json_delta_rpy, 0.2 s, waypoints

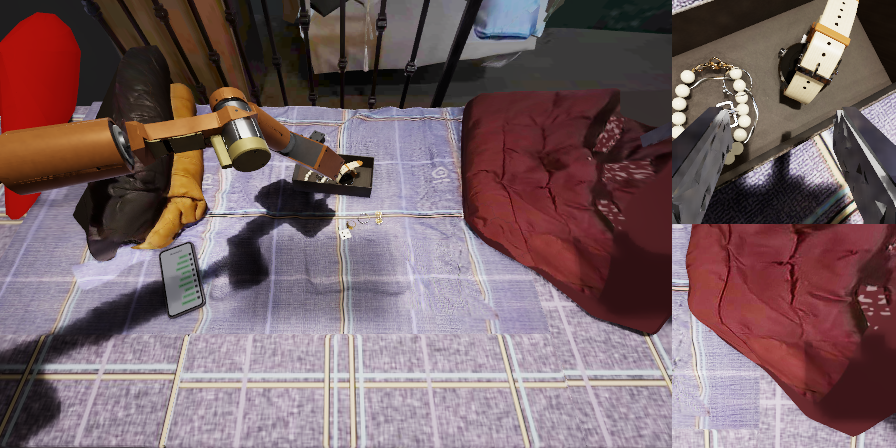R 428 -460 327, 28 0 -96, 2 -100 1, 84. L 558 31 103, 34 -38 -86, -55 -82 14, 34. Camera 170 2 586, 45 0 -89, 0 -100 0

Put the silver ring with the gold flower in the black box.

{"right": {"position": {"x": 0.9, "y": -2.0, "z": 0.9}}, "left": {"position": {"x": -40.6, "y": 2.3, "z": 34.3}, "rotation": {"roll": 0.1, "pitch": -1.5, "yaw": -9.4}, "grip": 0.44}}
